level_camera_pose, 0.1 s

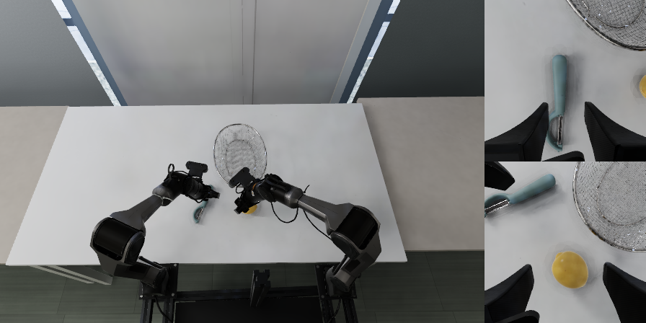R 5 940 409, -32 91 26, 66 1 75, 74. L -154 961 433, 17 95 27, 95 -9 -29, 40. Camera 1058, -1 86 51, 100 1 0
R501735352468591526566501575074 L461740358517595527595491471040

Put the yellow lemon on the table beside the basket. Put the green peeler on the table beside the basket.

R502734352470592526567501574075 L461739358517595527596491472040
